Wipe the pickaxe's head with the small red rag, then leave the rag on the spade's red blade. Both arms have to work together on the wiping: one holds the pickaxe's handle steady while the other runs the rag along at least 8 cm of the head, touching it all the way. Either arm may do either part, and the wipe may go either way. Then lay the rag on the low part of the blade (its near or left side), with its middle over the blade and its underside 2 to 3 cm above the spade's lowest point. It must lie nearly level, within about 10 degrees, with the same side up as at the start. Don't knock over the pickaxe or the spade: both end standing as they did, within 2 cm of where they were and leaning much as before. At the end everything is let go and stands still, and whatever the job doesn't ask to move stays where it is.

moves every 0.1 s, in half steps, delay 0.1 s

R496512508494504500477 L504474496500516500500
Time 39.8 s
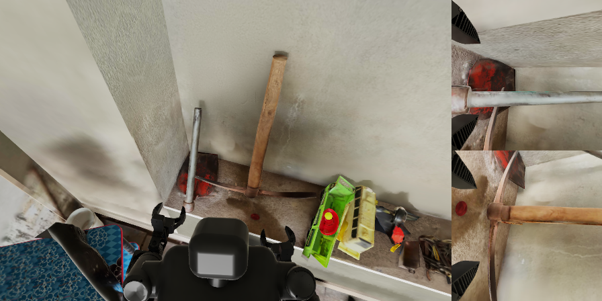C557 R559800354486528595599501515094e579748218 L446800380516527595599500483095e427775236

R489524516488508501477 L508446492500532500500
R485522521488510503481e523534523 L502430490502538502500e409472516
R485520523488510503490e531536529 L502430490502538504500e411472522
R479522523486508501500 L502434490502538504500
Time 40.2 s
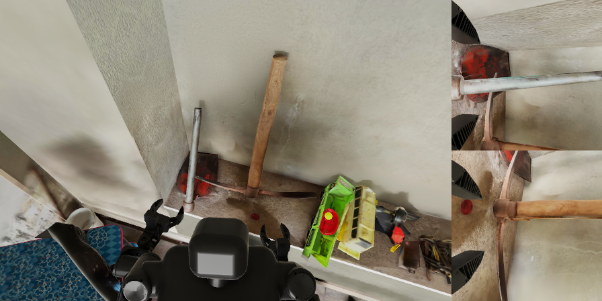C557 R558805356492536593600502508072e580753221 L449790378537527589592498462095e415772239

R481522523488510501500 L502432494502538502500
R483520523488510503500e503546532 L510430498504536504500
R485520521488510503500e508546536 L516428503504536504500
R487508515494504502500 L512454505502522502500
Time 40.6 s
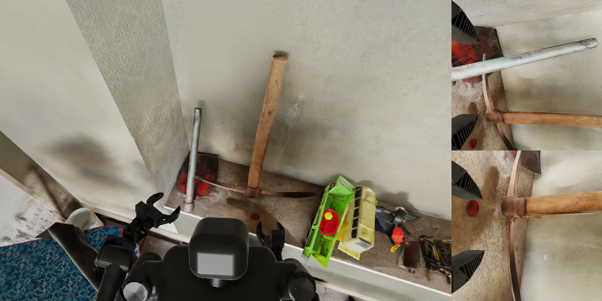C557 R556810360498546589600504500072e581762226 L452777376561527575578498437095e402769246

R487508511494504502500 L519462515502514502500
R491514512492506502500 L543462516500516500500e453496566
R487512515492506502500e507534532 L553450518504518502500e446492582
R489514516492506502500e512532535 L559466523502510502500
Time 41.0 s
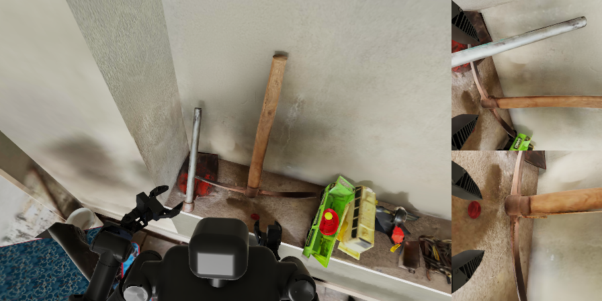C557 R554813363502551586600504496072e579768231 L458768378570527566569499428095e394769258

R487514515492504502500 L563478531
R489516514492506502500 L571480529
R494510510494504502500 L549484518
R492510510494504502500e509520528 L547486518502500500500
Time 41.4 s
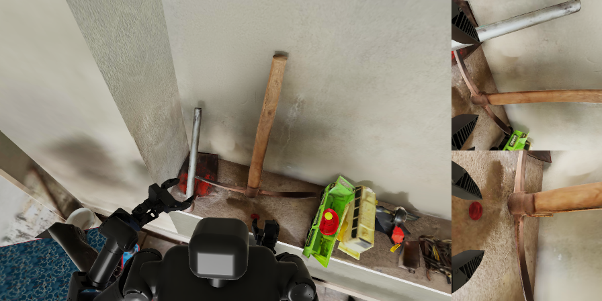C557 R552816365504556583600505492072e579774236 L470764384571527565568500426095e389771274

R493514512492506502500e510524535 L557490527500496500500
R489516516492506500500 L571486529e510514595
R491510512496504500500 L549488520e507506566
R490510510496504502500e503518526 L547490520500498502500
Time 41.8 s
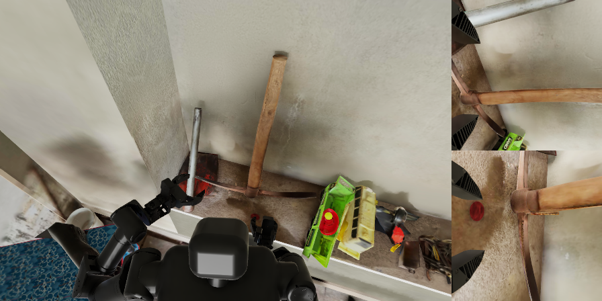C557 R552819367508560580599504487072e579778241 L480762388569527566569499428095e390774287

R492516510492506502500e503522532 L557490527
R489516514490504502500 L573482529502498500500
R491510512494502502500 L547486522
R495508512496504500500 L549488518
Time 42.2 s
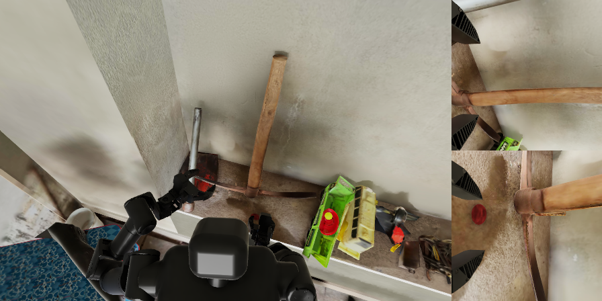C557 R549822369509564576599505484072e577783248 L491760393567528568571500430095e398778303

R495514512492506500500e502518534 L557490529500496500500
R489516514490508502500e504520542 L571486529
R495510512 L551488518
R492512510496502502500 L547490520500498500500
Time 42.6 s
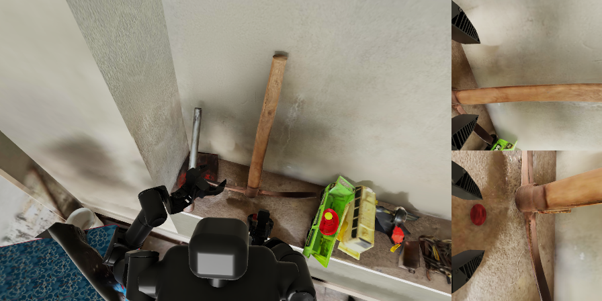C557 R549825371513568572598504479072e576786254 L502758398566528569572500431095e409781315

R490516510492504502500 L555490529
R489516514490506502500e496518540 L571486529500498498500
R495508512494506502500e516510535 L547490522
R495510512496504500500 L549494518500498500500
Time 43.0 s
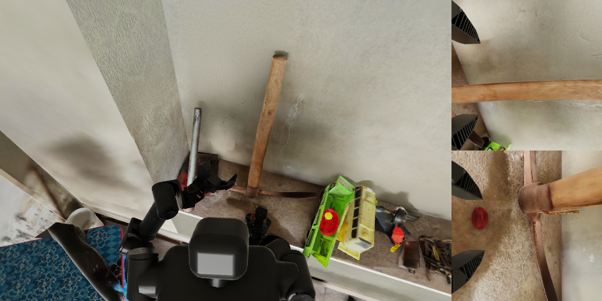C557 R547827372515572568597504475072e574789259 L512756403565528571574500433095e420782323

R489516512494504500500 L555492529e542484544
R487518511492506502500 L567488527500498500500e544478550
R492512510494504502500e513508533 L545490522
R494508508494502502500e524504533 L541492514500498500500
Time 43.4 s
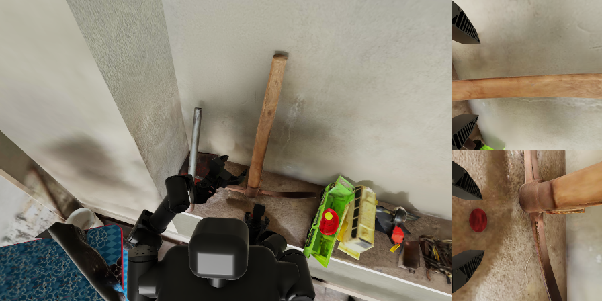C557 R546830374517575564596503472072e572791263 L521755408563528573576500435095e427780330

R498508510496502500500 L535494518
R494508508496502500500 L537494514e515478529
R494508506496502500500 L527494513e503476528
R494506506e511502519 L519496513500498502500
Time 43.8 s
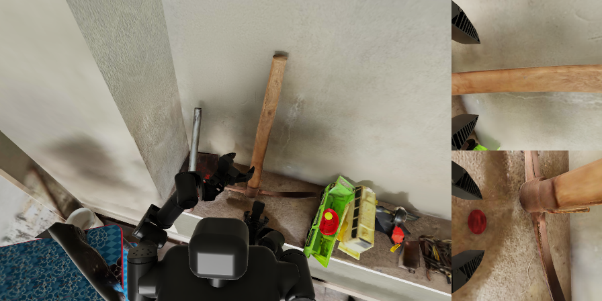C557 R545832376518577561595502470072e574792268 L530754411562528573576500435095e433777335

R496504504498502502500e519500519 L518498509
R498504502 L518496505e499484518
R496502504498502500500 L514498507e491480520
R496504502 L512498511
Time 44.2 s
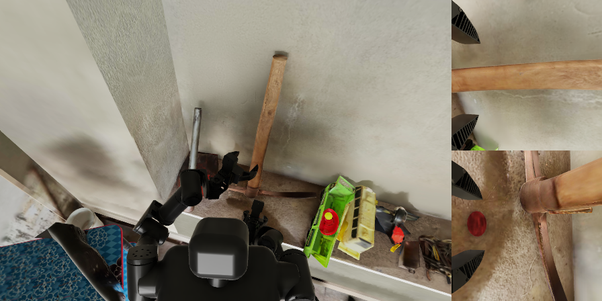C557 R545833376518578560595502468072e576792271 L533753413561529574577500436095e434775338

R494504504 L514498509
R496502502e511500513 L510496504
Re513500513 L506496502e492488510
Le490488508
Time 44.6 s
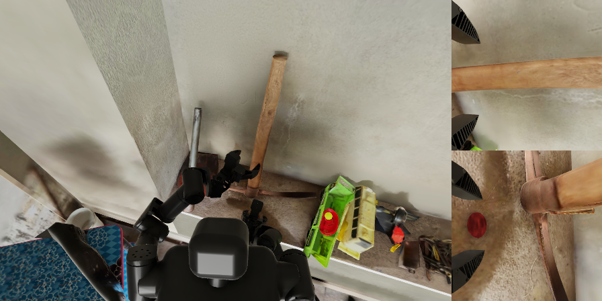C557 R544833377519578559595502468072e576792272 L535753414561529573577500436095e434773340

hold
hold
hold
R502516502 L517508523498498498500
R504530506 L534518544496496496500
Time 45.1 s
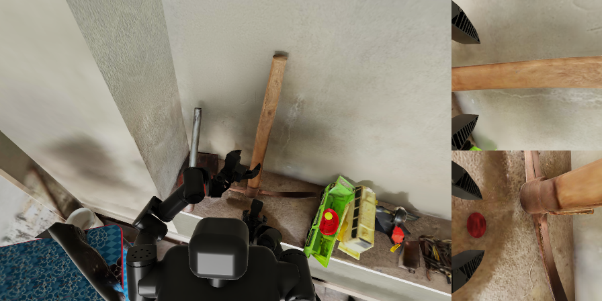C557 R544834377519578559595502468072e577792273 L536753415561529574577500436095e433772341

R504534504 L542522546496498496500
R502528504 L536518538496500496500e515478521
R502522504 L529514531e507476522
R502512502e514498511 L515508519
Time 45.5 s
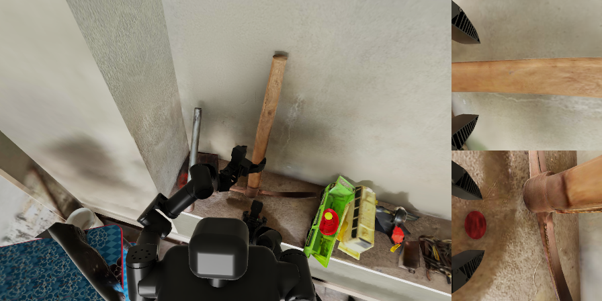C557 R545839378519578559595502468072e578792273 L543757423561528574578496437095e437770343

R500510502e516498511 L513506515498498500500
R500510502 L517504515
R500510502 L517506515e499480516
R502508502 L511506513e491476518
